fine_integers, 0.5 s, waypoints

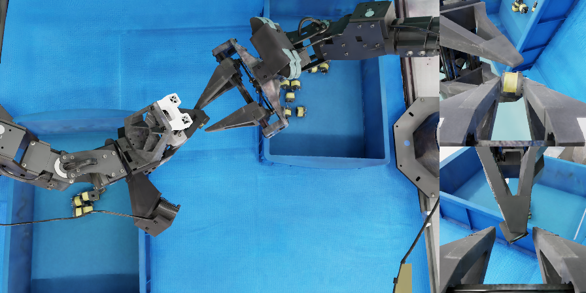R 6 6 217, -50 83 -25, 86 51 -1, 30. L -2 21 221, 44 -74 -50, -25 44 -86, 15. Camera -163 9 802, 21 -4 -98, 0 -100 4
602,582,21741,-9391,-16353,-7113,3049,-164,2131,22109,-6591,24243,-13886,1523

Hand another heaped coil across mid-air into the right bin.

601,604,21851,-9250,-16415,-7271,0,-160,2133,22117,-6590,24221,-13881,0
